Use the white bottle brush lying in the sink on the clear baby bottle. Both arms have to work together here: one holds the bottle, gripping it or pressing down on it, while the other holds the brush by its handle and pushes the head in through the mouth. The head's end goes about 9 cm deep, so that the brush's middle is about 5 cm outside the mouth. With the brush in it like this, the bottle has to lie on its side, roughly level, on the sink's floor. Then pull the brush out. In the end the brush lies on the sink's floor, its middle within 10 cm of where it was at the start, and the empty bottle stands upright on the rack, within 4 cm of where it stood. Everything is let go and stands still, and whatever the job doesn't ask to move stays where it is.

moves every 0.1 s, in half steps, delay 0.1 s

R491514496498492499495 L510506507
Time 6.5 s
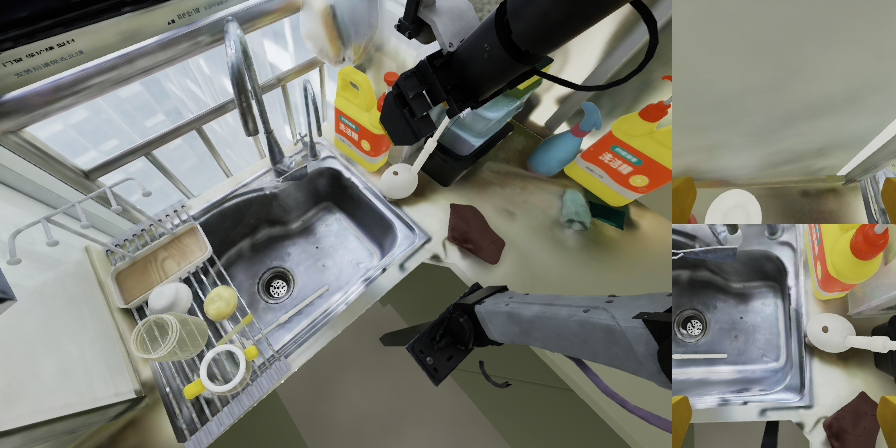C563 R528559321474589537581500559094 L397559201453555569582499557094

R480530491497484498495 L519514511501502498500
R459558481494468498493 L534520518
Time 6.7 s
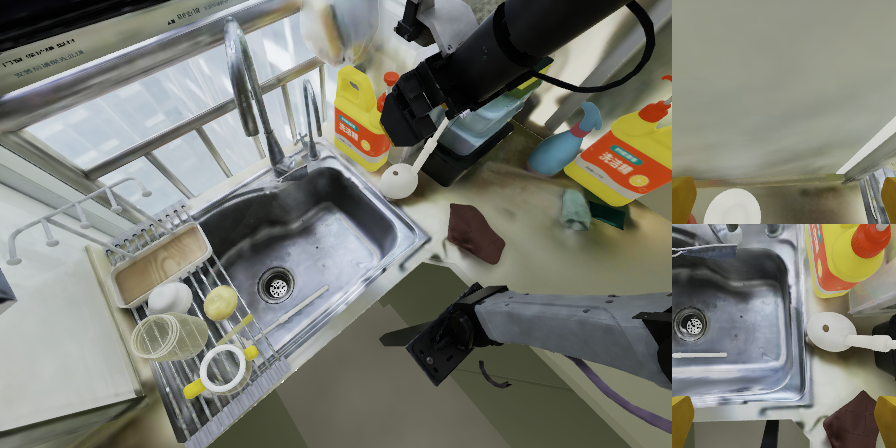C563 R527561321474590535580500560090 L399560202454556569583500555094

R442576472494456498495 L538524522502498497500
R426594459491444499493 L543528522503494495500
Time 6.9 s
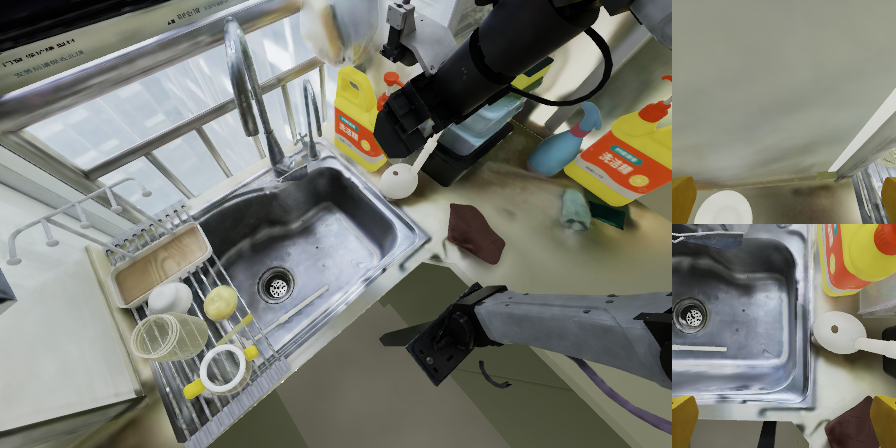C563 R523569320473592530574500567085 L403562205458555572586500551094

R418602453490436500495 L536532518505488493500
R415608451490432500493 L529530515506482495500
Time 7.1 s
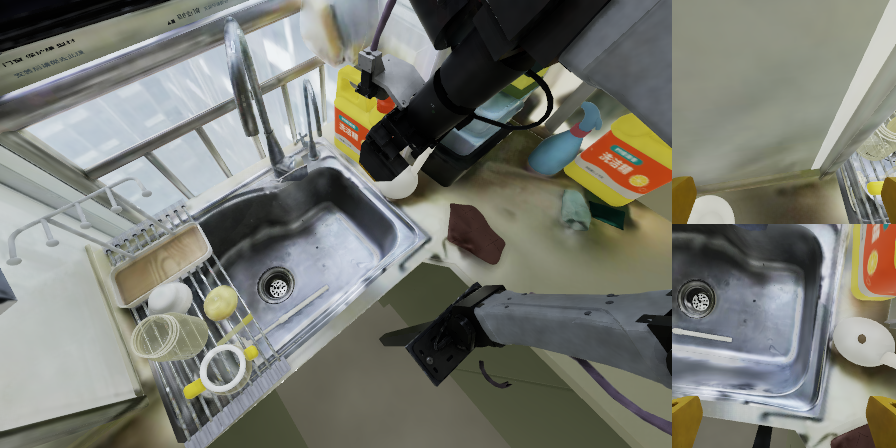C563 R517578317470593522563501578081 L409565209462555575589499546094

R414614452489430502495 L519526511506476495500
R413622454487428501493 L514524512507472497500
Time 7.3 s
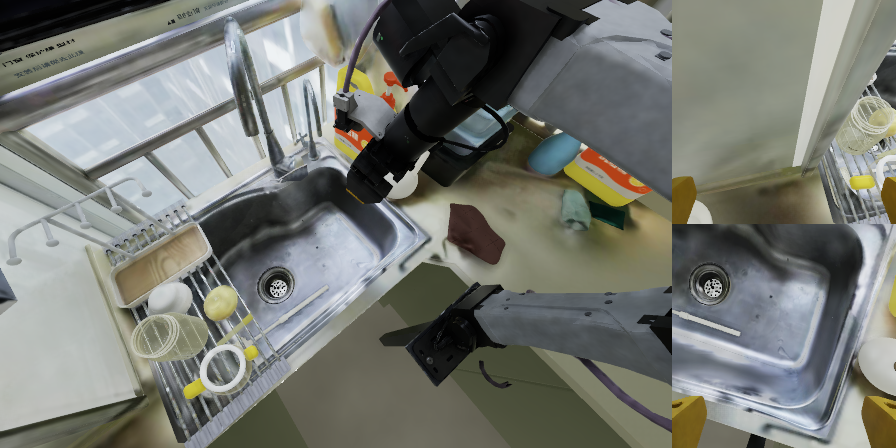C563 R510587314467593515549503587076 L415568211466555576590497542094

R414626452487428501495 L511522515510470500500
R416626449489428502493 L517524524515468503500
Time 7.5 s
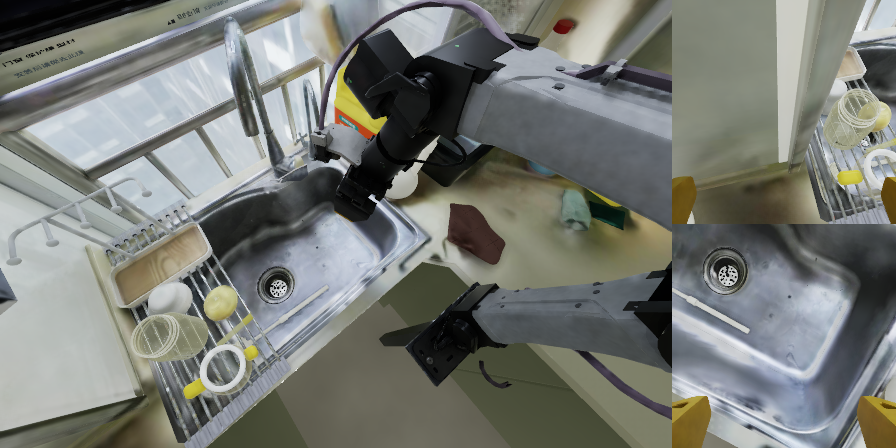C563 R504599311466594506532506594072 L419571214468556576591497541094

R420624447488428504495 L523524533518466505500
R426620446488432504492 L533532550523464506500
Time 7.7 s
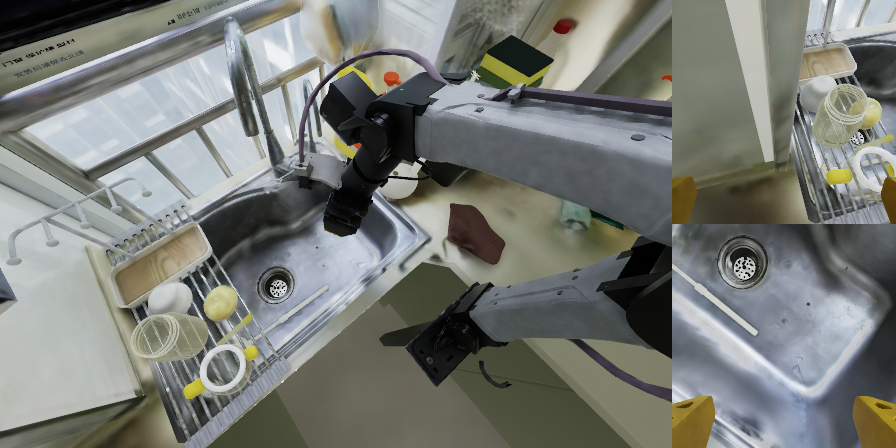C563 R497610308466594498515508599067 L425574217468555577591497540094

R432616448488434504494 L540538565528464509500
R438612445489434505493 L540544572530464513500
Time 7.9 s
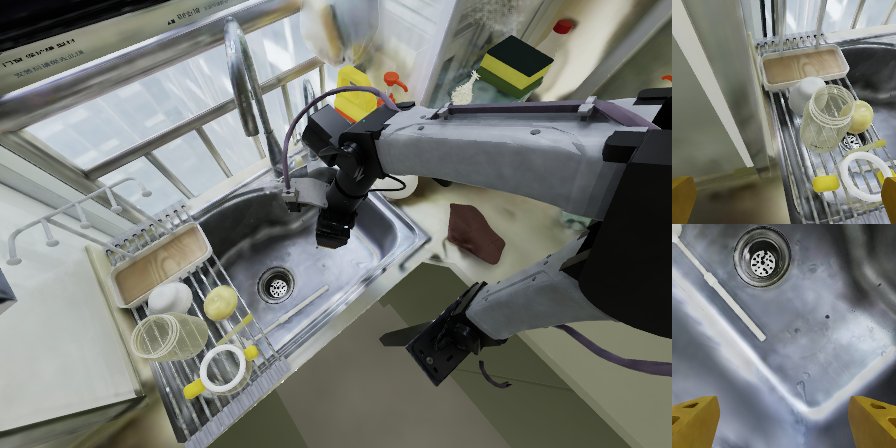C563 R492620305468594489499511599062 L431579223464551578590497543094

R442612443491436506495 L536546574530466516500
R452612440493436507493 L520548572528468519500
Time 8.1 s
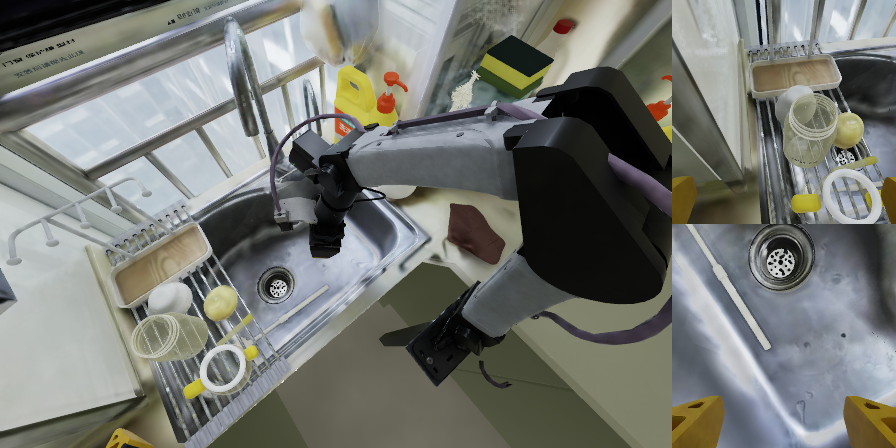C563 R487630302470594483483513598058 L436584231458545579587495549094

R458612437494436508495 L510550570526470523500
R474598436494442508500 L488548555517472524500
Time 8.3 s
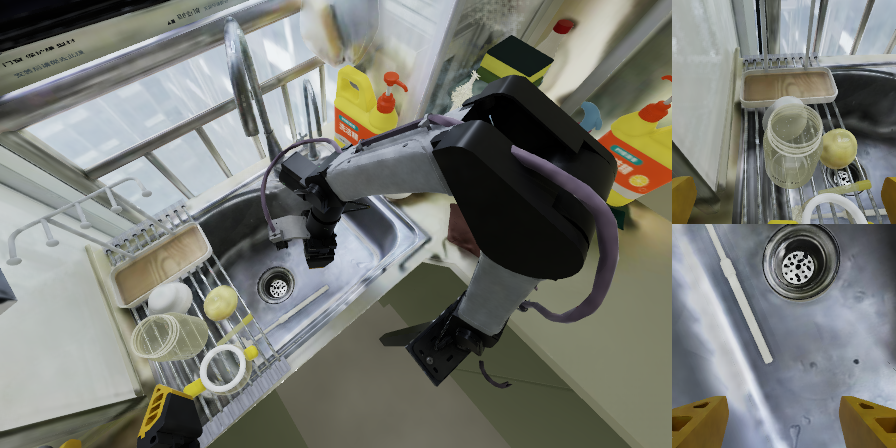C563 R483640298472593478468513594053 L439589239452537579584494554094

R486586436496448509500 L475544543510474524500
R497564444498458510500 L463534528505478525500
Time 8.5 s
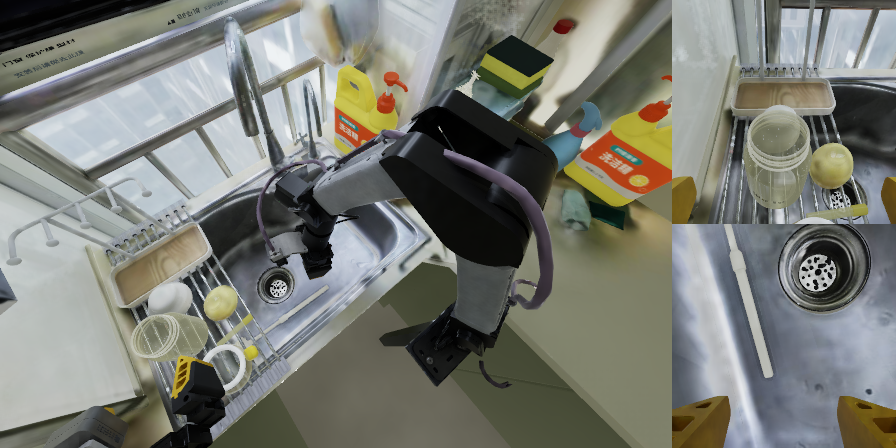C563 R482648294474593474456513589053 L440593244446532578581493558094

R504550449498466510500 L458528522501480523500
R507534459497474508500 L463520511496484519500
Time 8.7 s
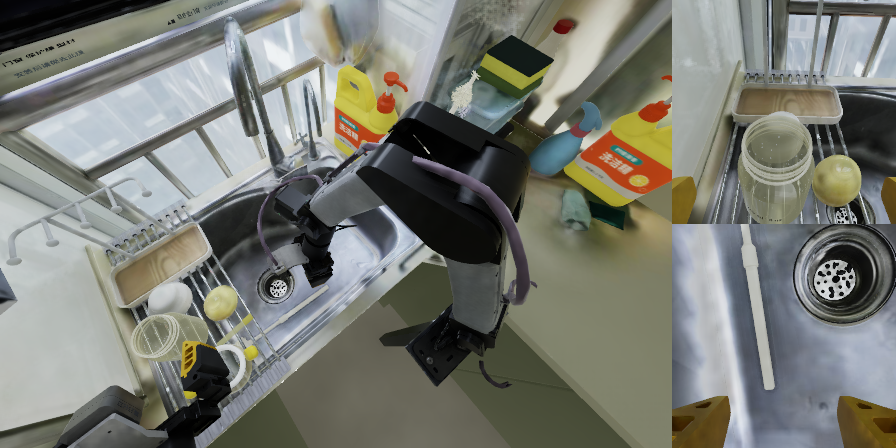C563 R482653291474593473448511585053 L437596247442528577579494562094

R506524463497480505500 L469514506495488518500
R501514474497486505500 L477506501496492512500
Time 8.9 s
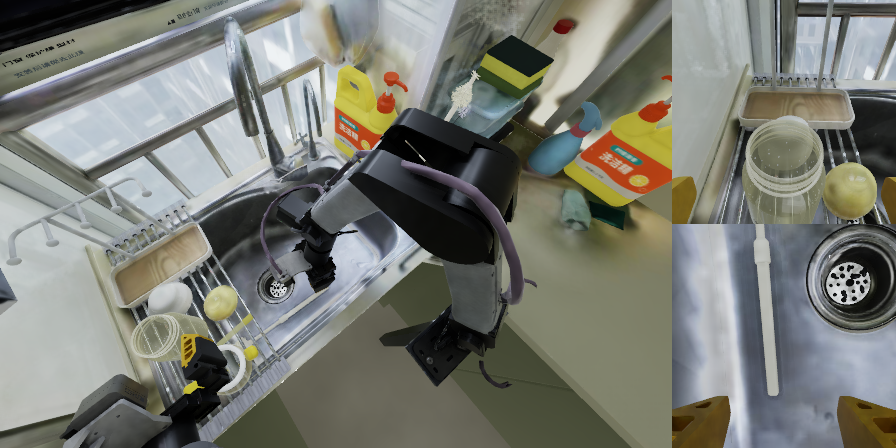C563 R483655289475593472444510582053 L436597248439527575577497563094

R499508480495492504500 L482502497498494510500
R499504484495494504500 L486500495497494508500
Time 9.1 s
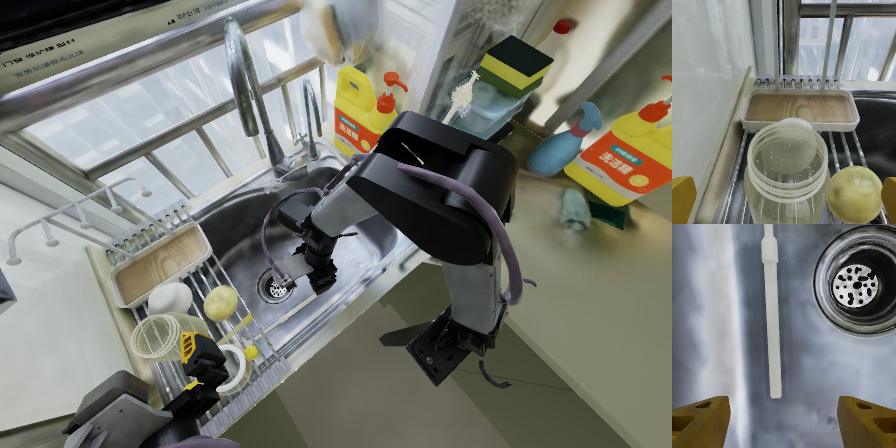C563 R483655288475593472443509581053 L435598248439526575577499564094

R499504484495496504500 L488500496498494506500
R497504486495496504500 L488500496498494506500
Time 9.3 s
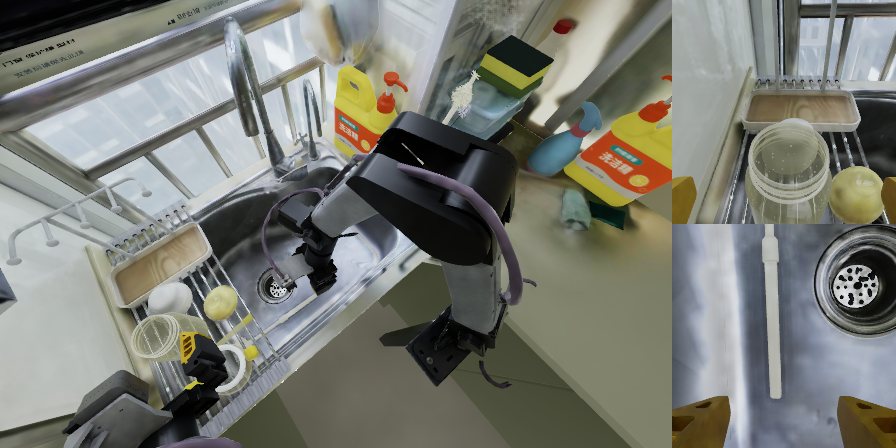C563 R484655288475593472442509581053 L435598248439526575577499564094

R497502486495496504500 L488500496498494506500
R496502488496496502500 L491498496499496504500
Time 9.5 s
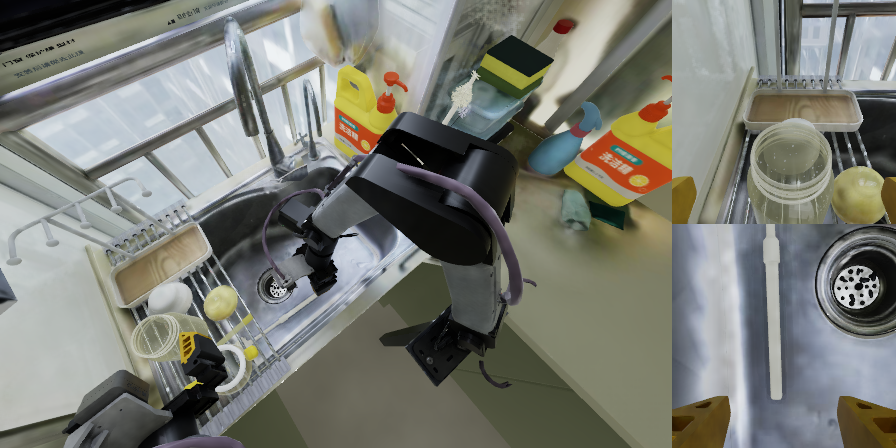C563 R483655288474592471442509581053 L434598248438526574576500565094

R500502490 L494498498
R499502494
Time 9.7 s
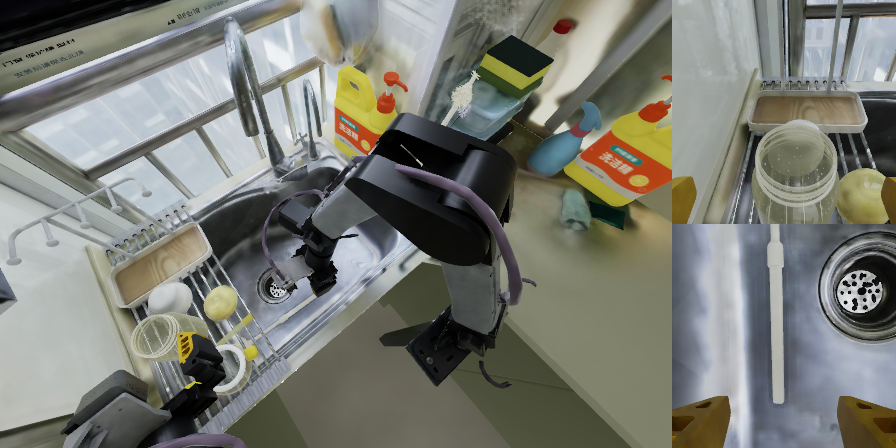C563 R483655287474592470441510580053 L434598248437525573576501565094

hold
hold
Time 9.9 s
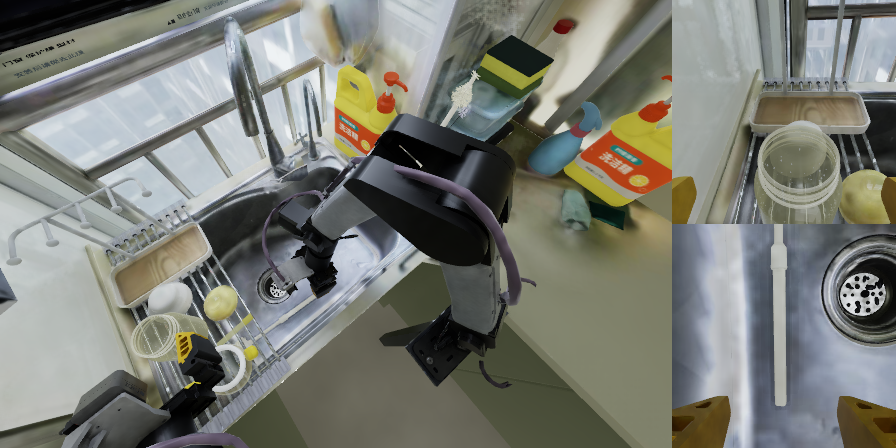C563 R483656286474592469441510580053 L434597248436525573576502565094

hold
R503510499 L496508502
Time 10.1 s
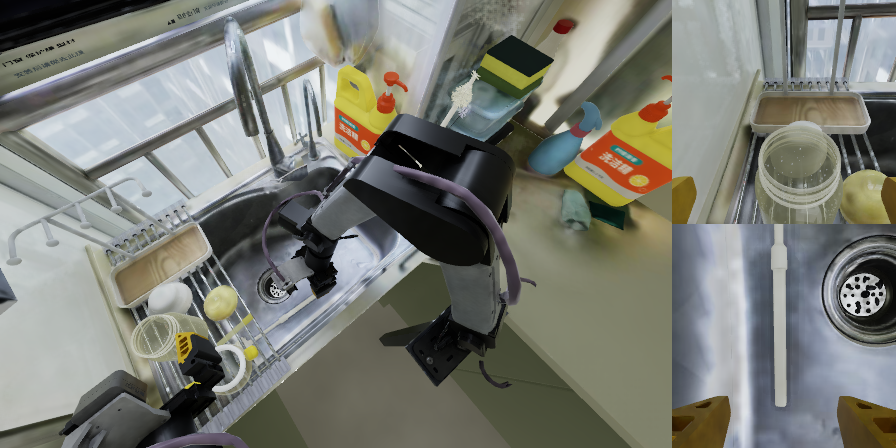C563 R483656286474592469441510580053 L434597248436525573576502565094

R505522496 L492514504
R511544491498500499494 L492530512
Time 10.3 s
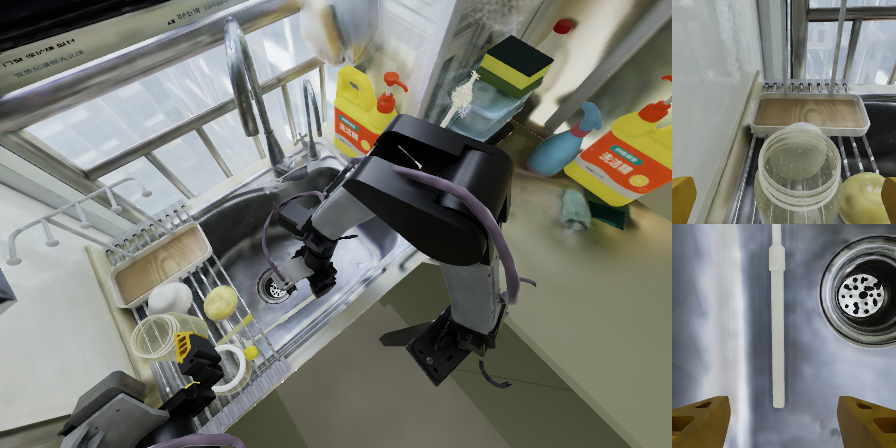C563 R483657287473592470441509580053 L433598248436524573575500566094

R516558487497500498494 L494540520
R519570486498500496494 L495552525493504503500
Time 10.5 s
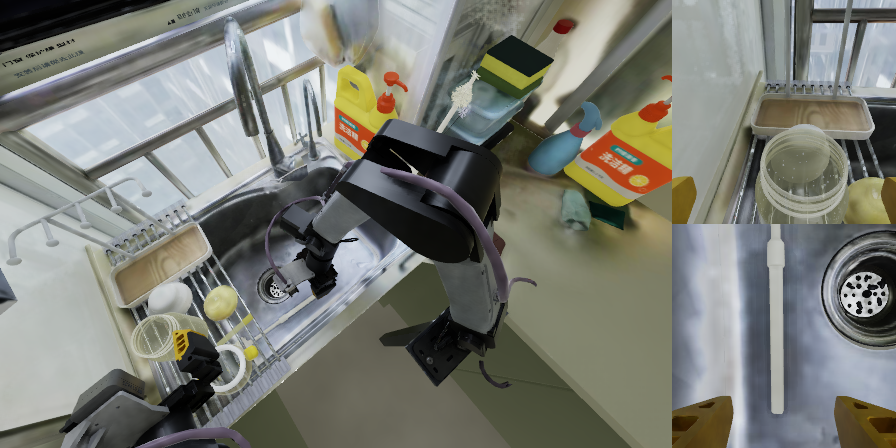C563 R484662286473591470441509580048 L431600249435523572574499567094

R518574488 L492560529492506502500
R514568490499500497495 L493558527492506502500
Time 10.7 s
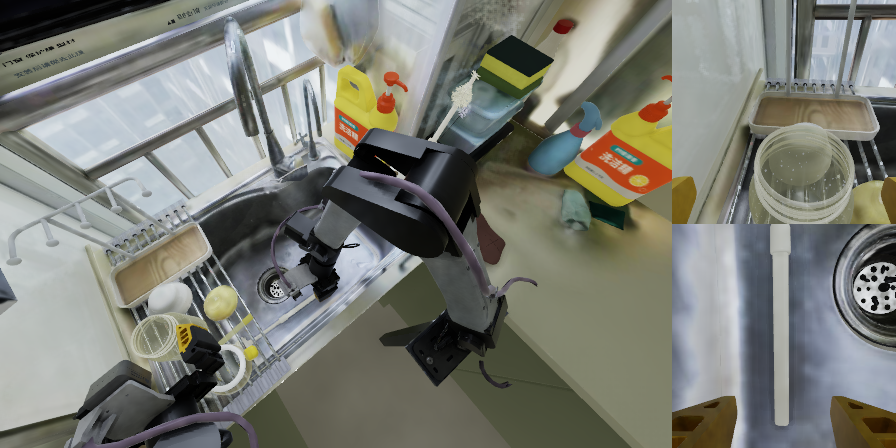C563 R485668285473591470441509580045 L430604251434522572573499568094

R513562492 L496554524490508500500
R508548496 L500544522493508500500
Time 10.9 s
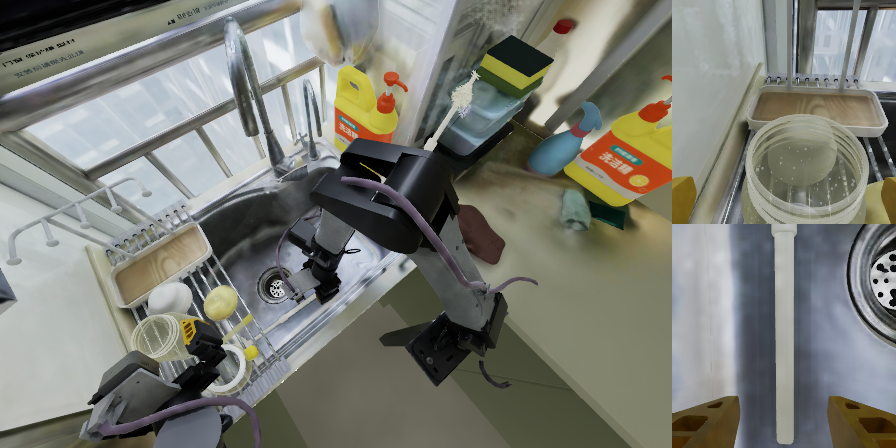C563 R486674284474591469441510580042 L429608253433523571573500568094

R506540499 L502538521493508500500
R499528502 L505530518493508500500
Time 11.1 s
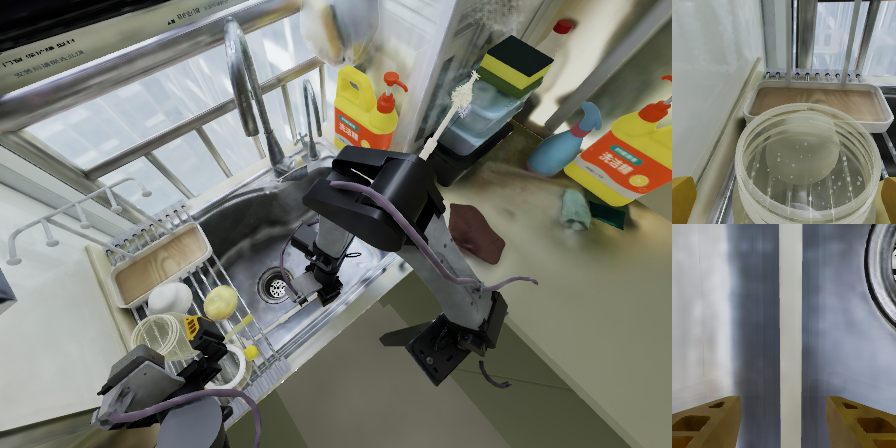C563 R487678283475591469441511580042 L428611254433523571573501568094

R494520505 L507522517494508498500
R490508508 L510512514498508496500
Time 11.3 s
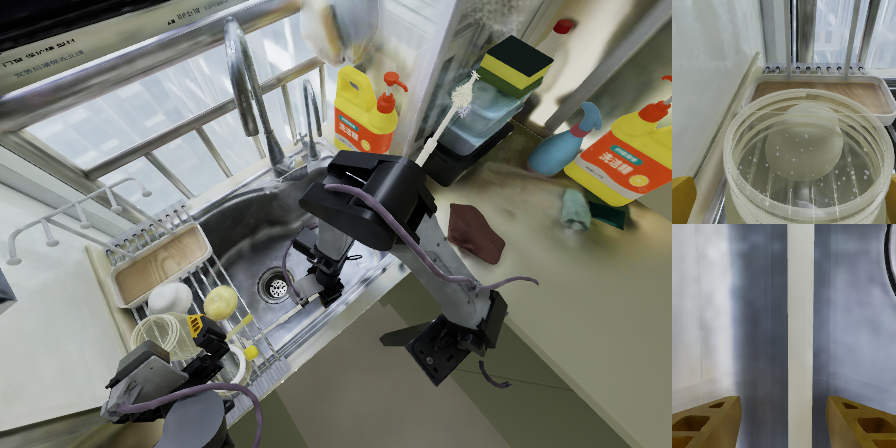C563 R488680282476592468441512580042 L428613255434524571573503568094

R486502510 L511506512499506497500
R484498513 L511502512501506496500
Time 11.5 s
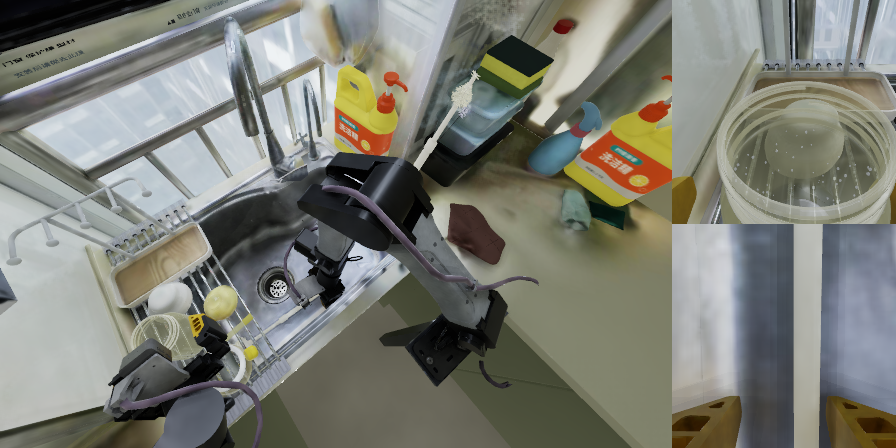C563 R488681282476592468441512580042 L428614255434524571574503568094

R485498511 L509502511499506497500
R485498511 L509500511501506496500
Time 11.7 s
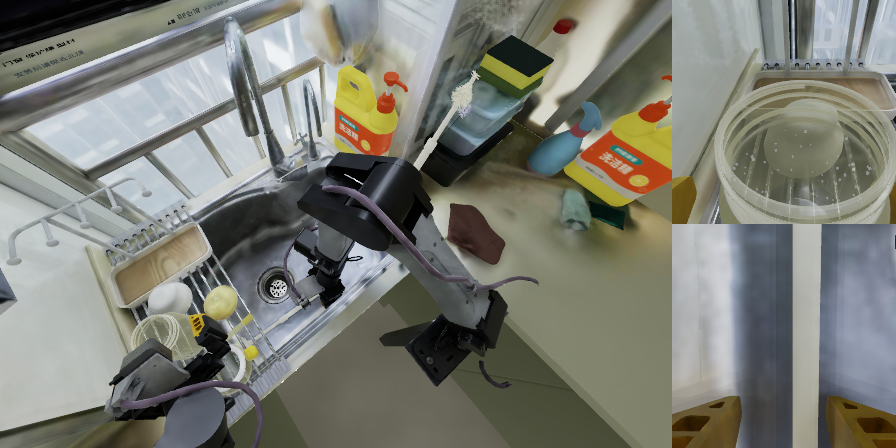C563 R488681282476592468441512580042 L428614255434524571574503568094

R485498511 L509500511501506496500
R488498511 L509500511
